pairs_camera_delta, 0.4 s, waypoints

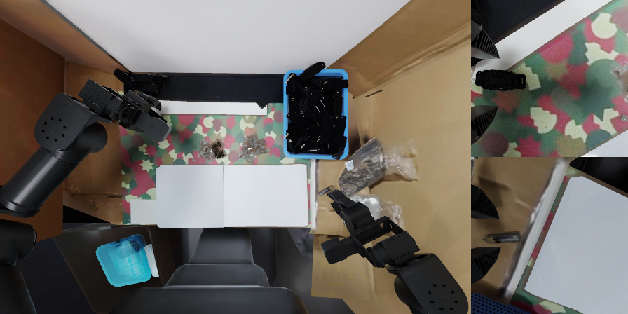R 304 129 747, -13 -30 94, -43 -84 -33, 33. L -260 -125 749, 5 -3 100, -56 83 5, 57. Camera 801, -1 3 -100

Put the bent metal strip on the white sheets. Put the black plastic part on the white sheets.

R: position x=-8 y=-17 z=+33 rotation rx=+0.0 ry=+0.0 rz=-2.8 grip=-1 | L: position x=-3 y=-5 z=+33 rotation rx=+0.0 ry=-2.1 rz=+2.5 grip=-1
